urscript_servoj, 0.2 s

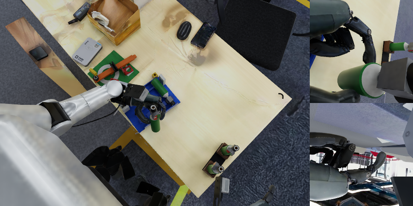R joints 19 11 -9 -118 88 4 -7, 323 -330 174, 55 -15 -82, 81 -14 57, 97, tips 24 51 126, -1 198 134, -23 94 76, -48 99 82, -69 120 74. L joints -15 4 -10 -59 -18 -54 -34, 309 70 166, -52 -86 1, -85 52 7, 33, tips 20 -63 79, 9 -140 139, -18 -102 65, -33 -120 76, -54 -128 64. Camera 180 -41 901, 23 20 -95, 66 -75 0
servoj([0.3356, 0.1853, -0.1590, -2.0514, 1.5440, 0.0684, -0.1176]) # right
rq_move(0) # right
set_thumb([0.024, 0.051, 0.126]) # right
set_index([-0.001, 0.198, 0.134]) # right
set_middle([-0.023, 0.094, 0.076]) # right
set_ring([-0.048, 0.099, 0.082]) # right
set_little([-0.069, 0.120, 0.074]) # right
servoj([-0.2657, 0.0730, -0.1709, -1.0269, -0.3201, -0.9386, -0.5948]) # left
rq_move(184) # left
set_thumb([0.020, -0.063, 0.079]) # left
set_index([0.009, -0.140, 0.139]) # left
set_middle([-0.018, -0.102, 0.065]) # left
set_ring([-0.033, -0.120, 0.076]) # left
set_little([-0.054, -0.128, 0.064]) # left

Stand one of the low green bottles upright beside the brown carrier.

servoj([-0.2637, 0.0722, -0.1700, -1.0322, -0.3203, -0.9362, -0.5903]) # left
rq_move(255) # left
